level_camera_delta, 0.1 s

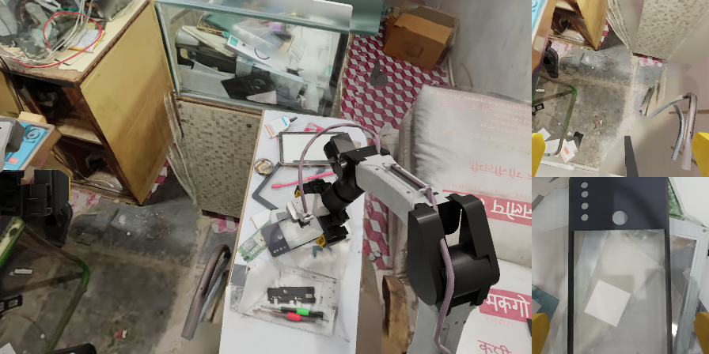R 117 802 286, -43 88 -19, -41 0 91, 93. L -362 507 235, 0 87 49, 100 0 -1, 94. Camera 839, 1 89 45, 100 -2 0

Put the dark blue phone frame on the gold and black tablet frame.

R502517497497500497501 L500500500500500500500
